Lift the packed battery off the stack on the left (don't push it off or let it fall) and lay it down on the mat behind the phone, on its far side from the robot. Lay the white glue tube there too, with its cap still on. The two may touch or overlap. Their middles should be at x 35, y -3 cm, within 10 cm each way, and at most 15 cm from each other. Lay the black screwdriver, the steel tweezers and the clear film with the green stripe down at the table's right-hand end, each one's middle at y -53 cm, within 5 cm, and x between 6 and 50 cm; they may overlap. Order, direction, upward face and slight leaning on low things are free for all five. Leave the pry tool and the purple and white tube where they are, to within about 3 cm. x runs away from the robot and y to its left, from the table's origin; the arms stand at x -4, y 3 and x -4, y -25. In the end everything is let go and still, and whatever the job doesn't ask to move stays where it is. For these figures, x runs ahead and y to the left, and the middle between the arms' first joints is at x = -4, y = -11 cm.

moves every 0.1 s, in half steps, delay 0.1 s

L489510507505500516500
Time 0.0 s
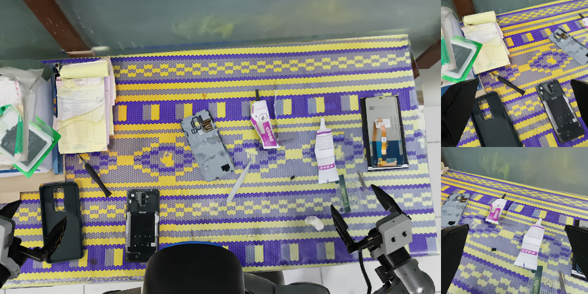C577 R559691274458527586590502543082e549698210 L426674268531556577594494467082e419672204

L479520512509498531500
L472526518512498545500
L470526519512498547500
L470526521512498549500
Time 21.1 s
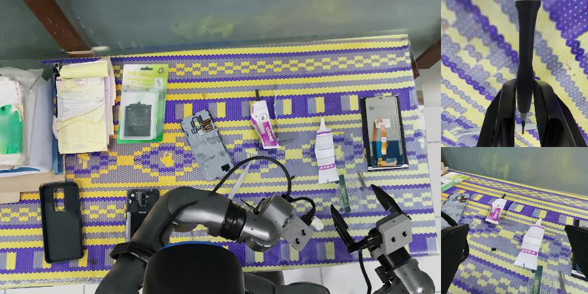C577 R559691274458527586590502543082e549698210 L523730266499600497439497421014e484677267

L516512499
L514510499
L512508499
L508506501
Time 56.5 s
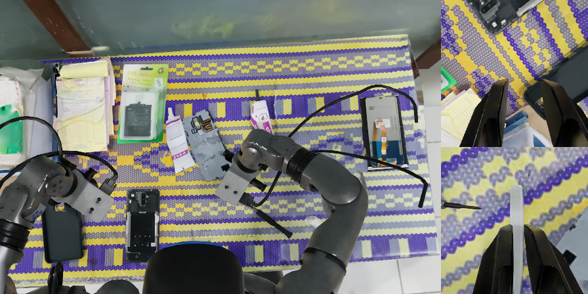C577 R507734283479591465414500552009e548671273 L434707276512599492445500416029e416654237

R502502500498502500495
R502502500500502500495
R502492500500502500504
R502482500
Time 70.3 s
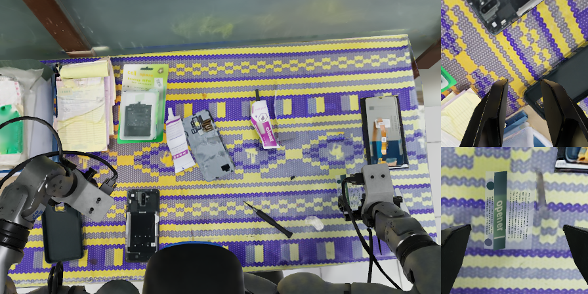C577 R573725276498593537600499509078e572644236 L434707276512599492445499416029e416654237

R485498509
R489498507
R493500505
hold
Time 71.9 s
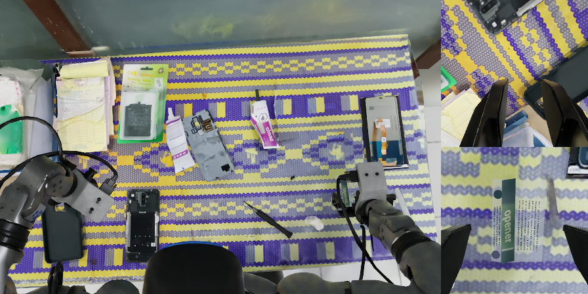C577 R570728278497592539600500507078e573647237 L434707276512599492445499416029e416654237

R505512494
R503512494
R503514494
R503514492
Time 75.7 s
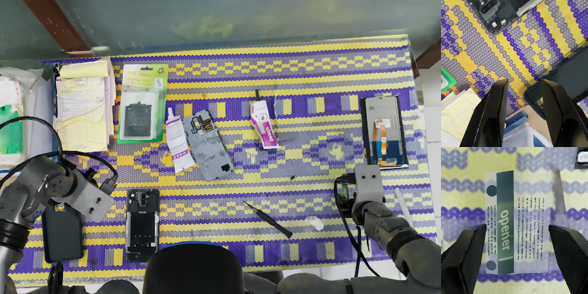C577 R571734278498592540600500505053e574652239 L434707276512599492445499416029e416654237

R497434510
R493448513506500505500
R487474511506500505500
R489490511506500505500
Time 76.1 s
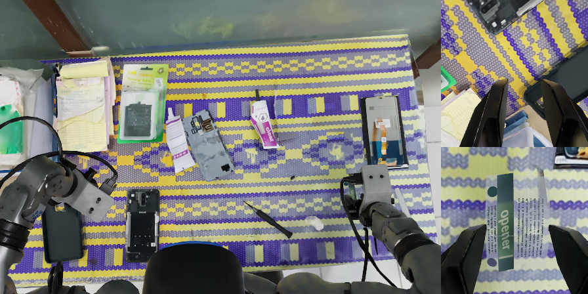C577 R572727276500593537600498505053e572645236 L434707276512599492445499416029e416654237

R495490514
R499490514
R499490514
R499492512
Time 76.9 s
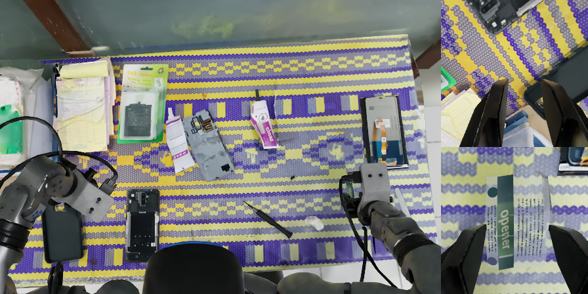C577 R571725278499592539600499505053e572644236 L434707276512599492445499416029e416654237

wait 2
R531480489
R562458477498498500500
R581450469498496498500
R577456467496496500500
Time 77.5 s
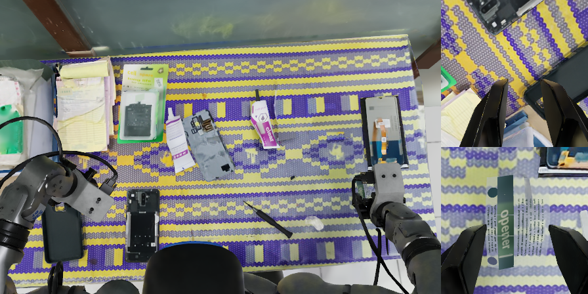C577 R576722277498591541600500505053e571642235 L434707276512599492445499416029e416654237

R561478471
R548494478
R538508481496498498500
R538510481
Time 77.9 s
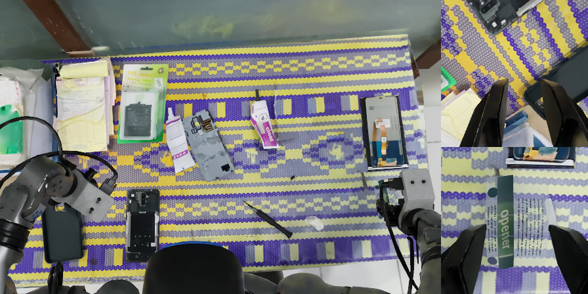C577 R586716274497592540600501506053e570639233 L434707276512599492445499416029e416654237

R540510479
R538508481
R536512481
R536514481498500498500
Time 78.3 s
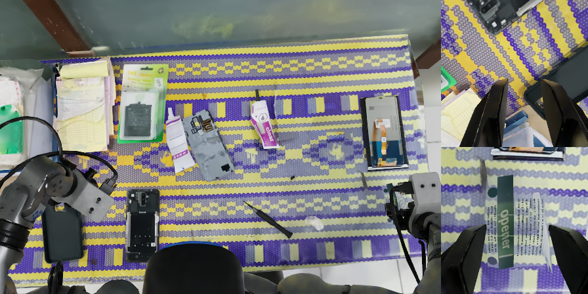C577 R592718272496592540600501508053e571642234 L434707276512599492445499416029e416654237

R538516479
R540516479498500496500
R540514479
R536512481
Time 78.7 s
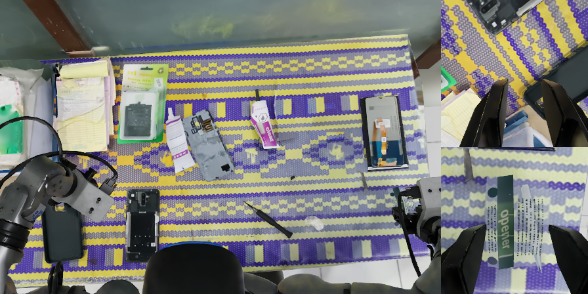C577 R596721270495592540600502509053e572645235 L434707276512599492445499416029e416654237

R534512481496500496500
R532514483
R530516483
R530514483
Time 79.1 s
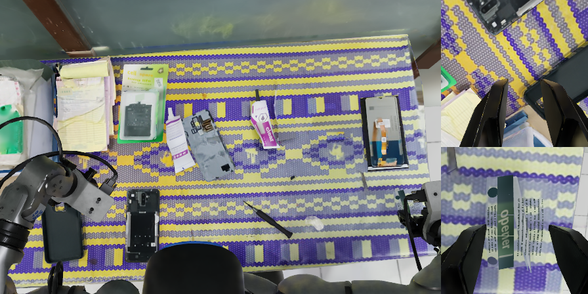C577 R600723269495592540599501511053e573649237 L434707276512599492445499416029e416654237

R528512482
R526510482
R524508482
R524508484
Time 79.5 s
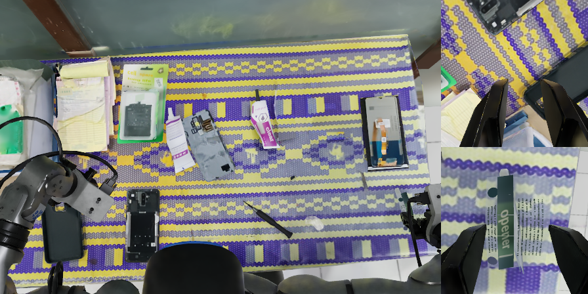C577 R603726268495592540599501511053e574653237 L434707276512599492445499416029e416654237

R524508484
R522506484
R517502485
R513504487
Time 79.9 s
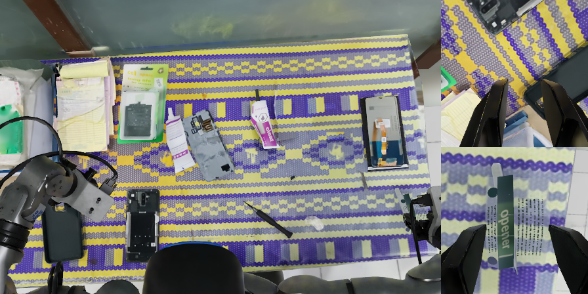C577 R604728267495592540599501511053e574655238 L434707276512599492445499416029e416654237

R511508485
R511510485
R513510485
R511508487
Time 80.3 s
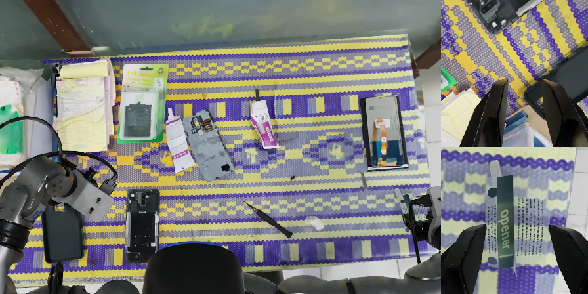C577 R605729267495591540599501510053e575657238 L434707276512599492445499416029e416654237

R511508487
R511510487
R511510485
R513508485
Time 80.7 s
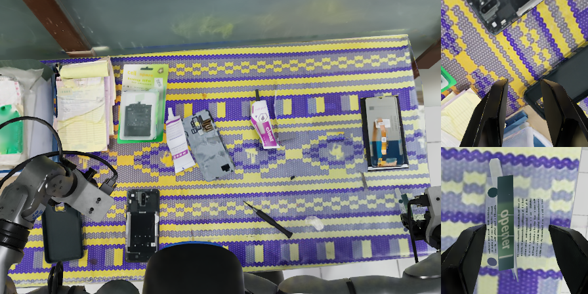C577 R604731268494591540599502511053e575659238 L434707276512599492445499416029e416654237

R513508485e503512488
R511506487e503510486
R510498497498498496516
R508496505500498498516
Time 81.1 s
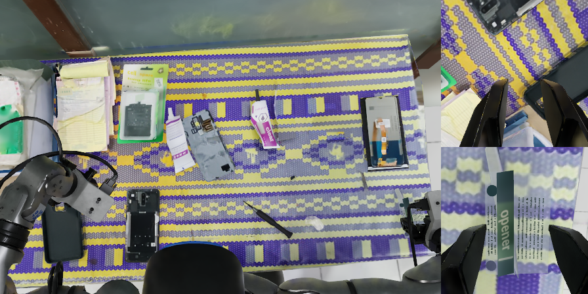C577 R605733265495592539600502509053e575660237 L434707276512599492445499416029e416654237

R510496497498500498510
R509498491
R509500489
R507500491
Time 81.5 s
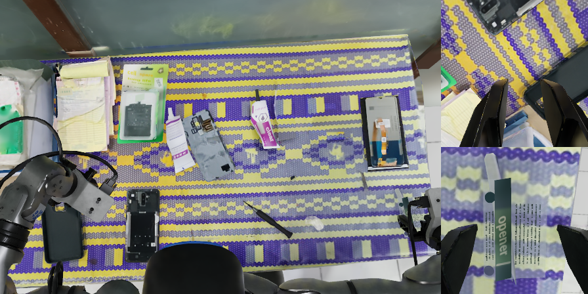C577 R605732267495591540599502510068e575661237 L434707276512599492445499416029e416654237

R507500493
R503500492
R503500494
hold
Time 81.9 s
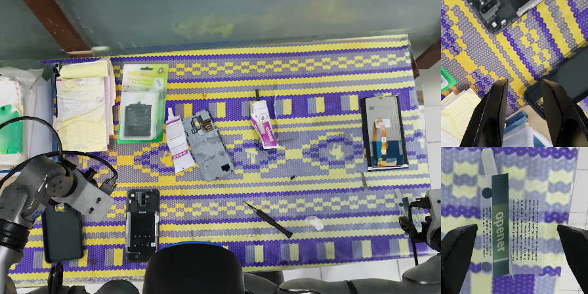C577 R606732266495592539600501510068e575660237 L434707276512599492445499416029e416654237

hold
hold
R492474501
R486448501
R473460506502496500495
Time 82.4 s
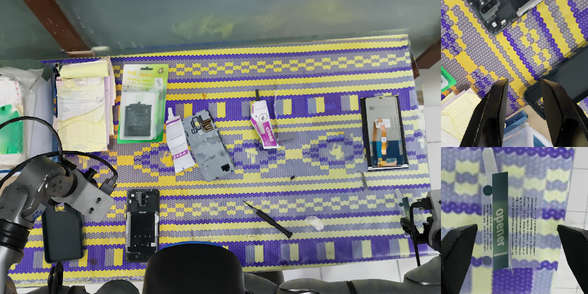C577 R606731265496592538599500510068e575659237 L434707276512599492445499416029e416654237

R461490513504494504495
R458504516506492505500
R464500517504490502500
R464498519506490503500
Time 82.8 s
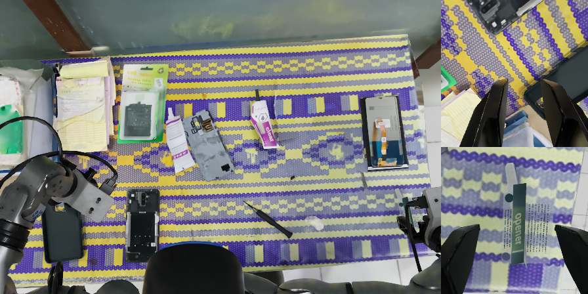C577 R601726266494592539599501514064e574651236 L434707276512599492445499416029e416654237

R464500519506490503500
R464500521506490503500
R464500519506488501500
R475498516504492500500
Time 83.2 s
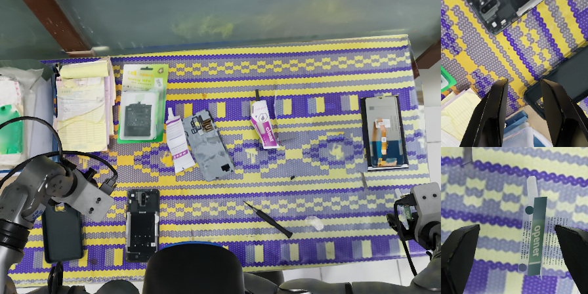C577 R596726269491591541598501519064e574649236 L434707276512599492445499416029e416654237

R473498514504492500495
R471498515504492502495
R464498517506490503500
R462498519506490503500
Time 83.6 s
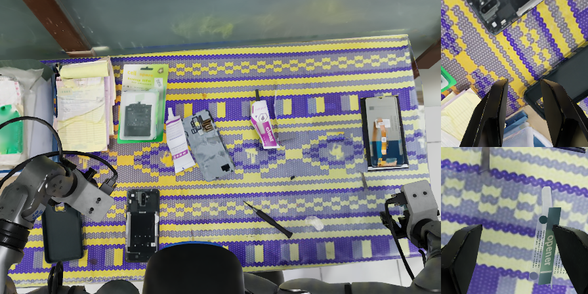C577 R592726270490591541597501523060e573648236 L434707276512599492445499416029e416654237

R460498519506488503500
R460498519506488503500
R460498519506488503500
R460498519506488503500
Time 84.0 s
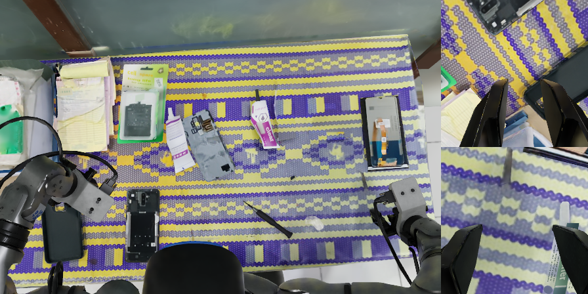C577 R586726272487590542596501528060e573647236 L434707276512599492445499416029e416654237

R473498514506492503500
R473498514506492503495
R467498513506492503495
R461498513504490502494
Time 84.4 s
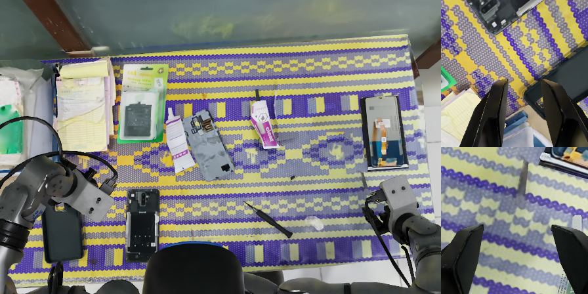C577 R582726273484589544594501533057e573646236 L434707276512599492445499416029e416654237

R459496514506488503500
R459498514506488503500
R457498514506488503500
R456496516506488505500
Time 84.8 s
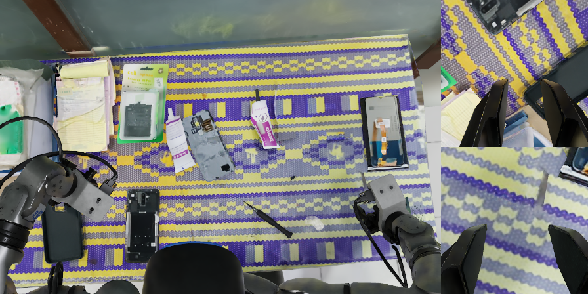C577 R577726274482588544593501538052e572646236 L434707276512599492445499416029e416654237

R457496514506488505500
R469498509504492502500
R467498509504492502495
R463496509506490503495
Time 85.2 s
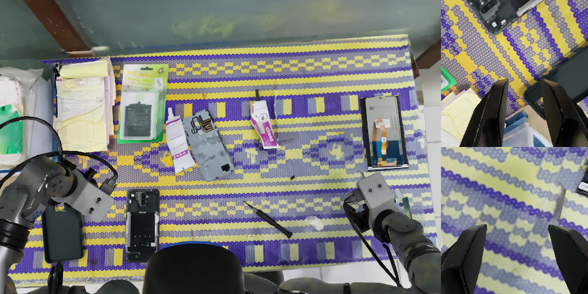C577 R571726275478587544590501543052e572645236 L434707276512599492445499416029e416654237

R457496508506488505500
R455496510506488505500
R455496510506488505500
R455496508506486505500
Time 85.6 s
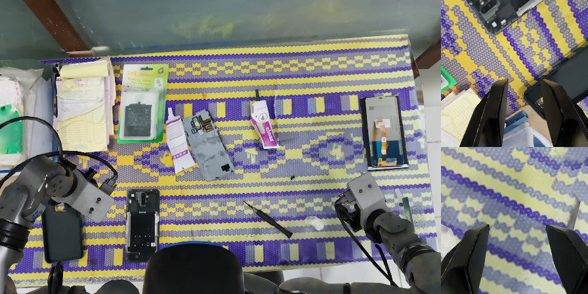C577 R567726275476586545588501547048e572645236 L434707276512599492445499416029e416654237

R453498508506486505500
R451498508506488505500
R451498506506488505495
R451496504505488507495
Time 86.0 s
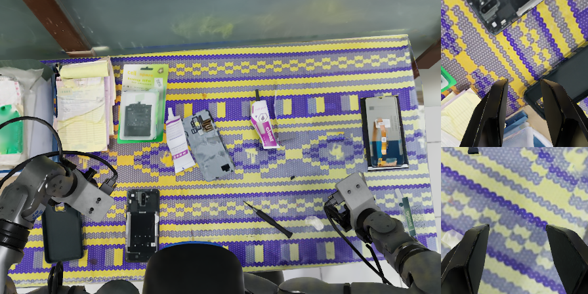C577 R560726276472585545585500553047e572645236 L434707276512599492445499416029e416654237

R450496502505486507495
R450496502505486507500
R450496502505486507500
R450496502505488507500
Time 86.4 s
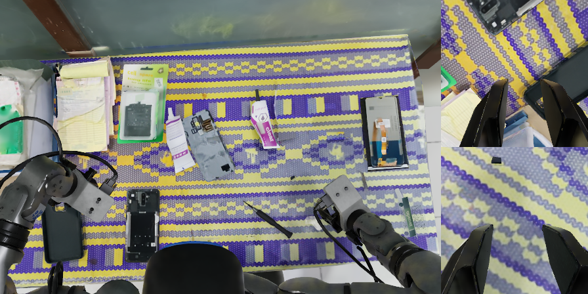C577 R554726275468584545582500558042e572646236 L434707276512599492445499416029e416654237

R450496502505488507500
R450496502505486507500
R450494498505486507495
R450494496505486507495
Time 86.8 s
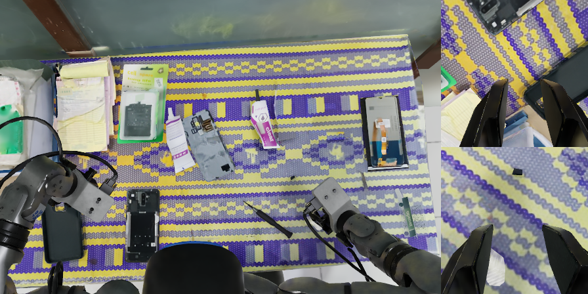C577 R549726275465583544579500562042e573647236 L434707276512599492445499416029e416654237

R450494494503486506495
R451496492503488506500
R451494492505488507500
R451494492505486507500
